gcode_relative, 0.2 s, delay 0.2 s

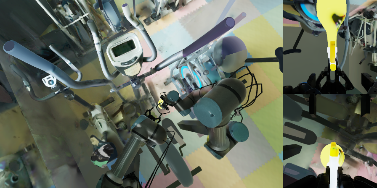R 381 -195 844, 0 0 -100, 95 32 0, 16. L 354 -91 848, 33 -94 0, 94 33 0, 88. Camera 357 71 2074, 16 -10 -98, -52 -85 0

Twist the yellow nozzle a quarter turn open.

T1 G91 G1 X0.0 Y0.0 Z0.0 A0.0 B0.0 C0.0 S0.1
T2 G91 G1 X0.3 Y0.2 Z0.6 A0.0 B0.0 C0.0 S87.2
